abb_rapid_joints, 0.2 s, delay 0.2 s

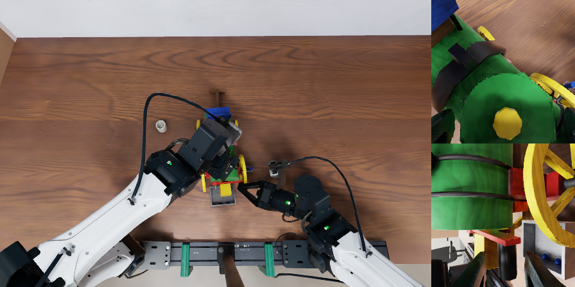R joints 31 50 3 17 -32 62, 170 -49 109, 37 83 -41, 3 -45 -89, 25. L joints -41 78 52 -27 -1 -1, 263 15 164, 46 -38 -80, -65 -76 -2, 80. Camera 56 27 794, 34 0 -94, 0 -100 0
T_ROB_R: MoveAbsJ [31.1,50.0,3.2,17.3,-32.3,61.7], vmax, fine, tool0;
T_ROB_R: g_MoveTo 25.4;
T_ROB_L: MoveAbsJ [-41.1,77.6,51.5,-27.3,-1.0,-1.3], vmax, fine, tool0;
T_ROB_L: g_MoveTo 79.9;

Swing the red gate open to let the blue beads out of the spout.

T_ROB_R: MoveAbsJ [30.2,47.8,3.4,13.7,-33.2,59.8], vmax, fine, tool0;
T_ROB_R: g_MoveTo 24.3;
T_ROB_L: MoveAbsJ [-41.1,74.6,56.1,-34.3,-1.0,-1.3], vmax, fine, tool0;
T_ROB_L: g_MoveTo 79.6;
